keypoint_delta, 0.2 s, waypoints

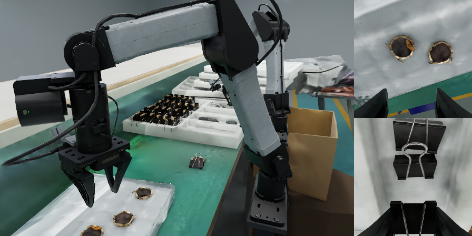R 256 344 1254, 6 100 -3, 38 0 93, 41. L -137 280 421, 1 100 0, 65 -1 76, 50. Camera 411, 0 32 95, 100 1 0

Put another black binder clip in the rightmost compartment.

R506533496511497492506501483 L500500500497500497503500503
